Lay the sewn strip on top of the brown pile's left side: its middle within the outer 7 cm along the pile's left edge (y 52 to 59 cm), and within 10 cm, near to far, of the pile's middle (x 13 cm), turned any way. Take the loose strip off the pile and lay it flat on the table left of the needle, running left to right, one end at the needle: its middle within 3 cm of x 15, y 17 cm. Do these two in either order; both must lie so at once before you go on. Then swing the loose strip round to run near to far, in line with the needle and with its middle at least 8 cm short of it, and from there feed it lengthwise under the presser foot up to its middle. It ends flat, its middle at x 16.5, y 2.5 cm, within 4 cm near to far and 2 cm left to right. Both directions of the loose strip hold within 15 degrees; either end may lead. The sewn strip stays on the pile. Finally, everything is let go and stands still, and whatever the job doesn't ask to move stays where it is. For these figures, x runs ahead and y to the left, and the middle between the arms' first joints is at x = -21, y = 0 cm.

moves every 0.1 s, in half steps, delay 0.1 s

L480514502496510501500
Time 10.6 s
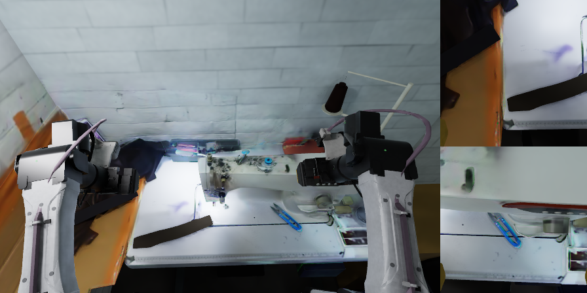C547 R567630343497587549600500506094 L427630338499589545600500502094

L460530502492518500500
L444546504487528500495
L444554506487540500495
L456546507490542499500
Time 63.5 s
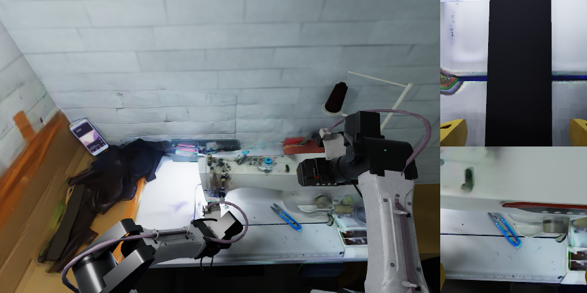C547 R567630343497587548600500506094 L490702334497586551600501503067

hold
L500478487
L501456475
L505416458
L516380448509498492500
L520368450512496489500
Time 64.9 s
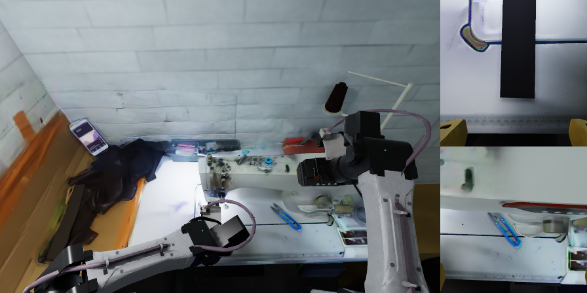C547 R567630343497587548600500506094 L490679321496587550600502504067

L499490502
L500492500
L500494500
hold
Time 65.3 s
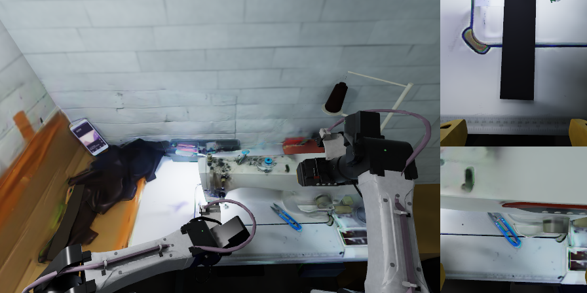C547 R567630343497587548600500506094 L490678321496586551600502505067

hold
hold
hold
hold
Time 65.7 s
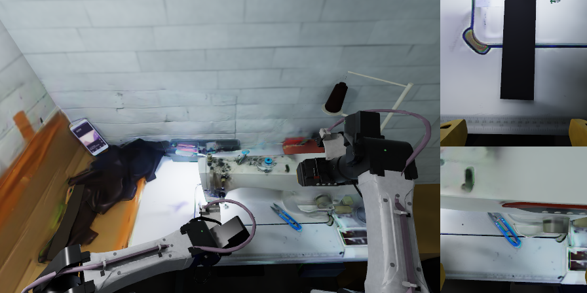C547 R567630343497587548600500506094 L490678321496586551600502505067

hold
hold
hold
hold
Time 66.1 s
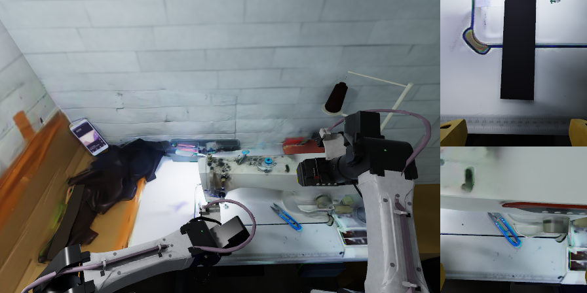C547 R567630343497587548600500506094 L490678321496586551600502505067

hold
hold
hold
hold
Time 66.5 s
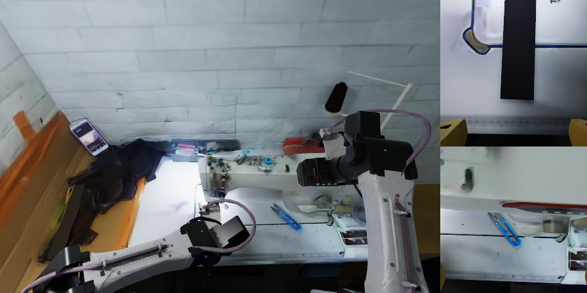C547 R567630343497587548600500506094 L490678321496586551600502505067

done
